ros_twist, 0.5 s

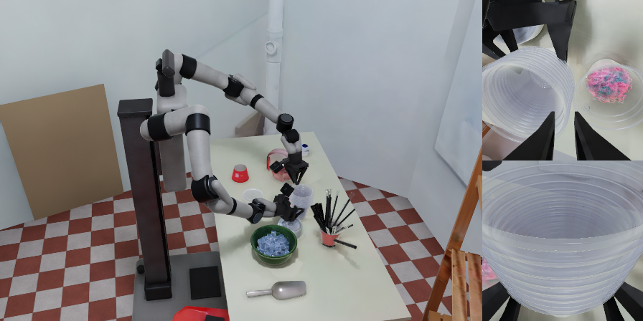R 475 -183 66, 85 43 -30, 45 -89 0, 64. L 478 -129 152, 6 -18 -98, -32 93 -19, 17. Camera 63 -1591 1285, 11 82 -56, 99 -13 0

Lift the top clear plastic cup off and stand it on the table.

right_twist: {linear: {x: 0.000, y: 0.000, z: 0.000}, angular: {x: 0.00, y: 0.00, z: 0.00}}
right_gripper: {position: 0.060}
left_twist: {linear: {x: -0.002, y: 0.002, z: -0.006}, angular: {x: 0.03, y: 0.00, z: -0.02}}
left_gripper: {position: 0.005}
